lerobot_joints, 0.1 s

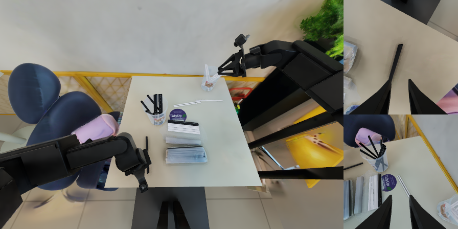R joints -58 45 57 -67 -66 60 37, 631 -201 337, 21 77 -60, 97 -26 0, 25. L joints 24 -37 -72 115 0 -83 -55, 271 147 100, -1 -3 -100, -43 90 -2, 25. Torso joints 0. Base. Camera 219 25 654, 50 -2 -87, 0 -100 3
{"right_j1.pos": -58.1, "right_j2.pos": 44.8, "right_j3.pos": 56.8, "right_j4.pos": -66.6, "right_j5.pos": -65.8, "right_j6.pos": 59.6, "right_j7.pos": 36.7, "right_grip.pos": 25, "left_j1.pos": 23.8, "left_j2.pos": -37.2, "left_j3.pos": -71.8, "left_j4.pos": 115.3, "left_j5.pos": 0.2, "left_j6.pos": -82.5, "left_j7.pos": -54.9, "left_grip.pos": 25, "t1.pos": 0.0, "forward.pos": 0.0, "left.pos": 0.0, "turn_left.pos": 0.0}

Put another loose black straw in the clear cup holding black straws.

{"right_j1.pos": -58.1, "right_j2.pos": 44.8, "right_j3.pos": 56.8, "right_j4.pos": -66.6, "right_j5.pos": -65.8, "right_j6.pos": 59.6, "right_j7.pos": 36.7, "right_grip.pos": 26, "left_j1.pos": 24.6, "left_j2.pos": -35.0, "left_j3.pos": -77.9, "left_j4.pos": 115.3, "left_j5.pos": -9.4, "left_j6.pos": -83.6, "left_j7.pos": -51.7, "left_grip.pos": 26, "t1.pos": 0.0, "forward.pos": 0.0, "left.pos": 0.0, "turn_left.pos": 0.0}
